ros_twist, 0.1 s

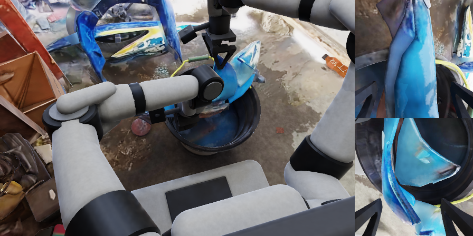R 450 -150 405, -35 4 -94, 93 -8 -35, 69. L 389 -6 293, 53 20 -82, 84 -1 54, 89. Camera 35 91 971, 42 -12 -90, -28 -96 0

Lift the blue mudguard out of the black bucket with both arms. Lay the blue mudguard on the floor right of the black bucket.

right_twist: {linear: {x: -0.005, y: 0.000, z: -0.006}, angular: {x: 0.00, y: 0.00, z: 0.00}}
right_gripper: {position: 0.070}
left_twist: {linear: {x: 0.013, y: -0.006, z: -0.001}, angular: {x: 0.00, y: 0.00, z: 0.00}}
left_gripper: {position: 0.089}
